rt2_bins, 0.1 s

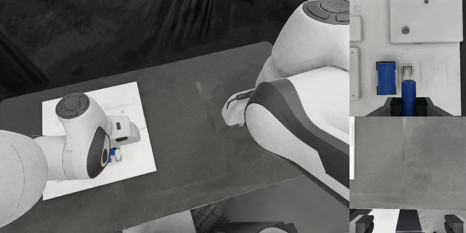R 325 -249 316, -4 -1 -100, -1 -100 1, 77. L 436 139 106, -1 -2 -100, -6 -100 2, 14. Camera 167 8 790, 41 -12 -90, -30 -95 -1

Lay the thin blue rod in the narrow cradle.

0 128 128 128 128 128 128 1 128 128 122 128 128 128 216
